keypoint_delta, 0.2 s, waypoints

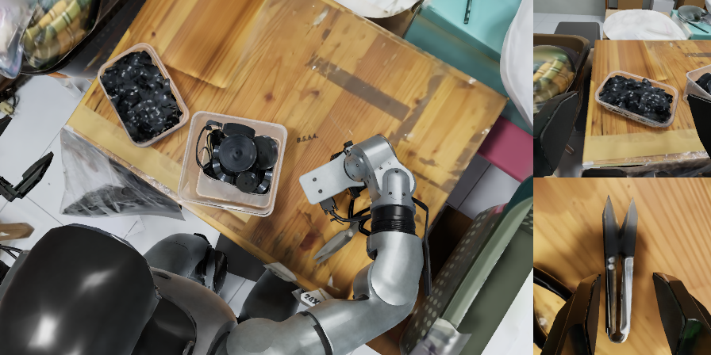R 47 892 62, -24 97 -9, -40 -1 92, 36. L -419 709 106, 62 25 75, 77 -4 -63, 82. Camera 905, -9 99 7, 100 9 0

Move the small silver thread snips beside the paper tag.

R499500499503500494500501503
